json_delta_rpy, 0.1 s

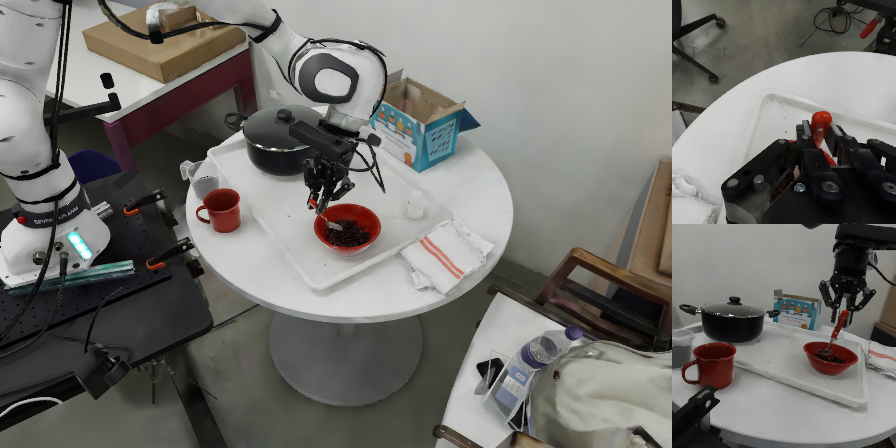R 475 -238 171, -45 -10 -89, -30 95 5, 17. Camera 105 -928 855, 38 62 -69, 85 -52 0

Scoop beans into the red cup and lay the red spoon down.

{"arm": {"position": {"x": -1.2, "y": 0.2, "z": -2.1}, "rotation": {"roll": 0.0, "pitch": 0.5, "yaw": -0.1}, "grip": 0.00}}
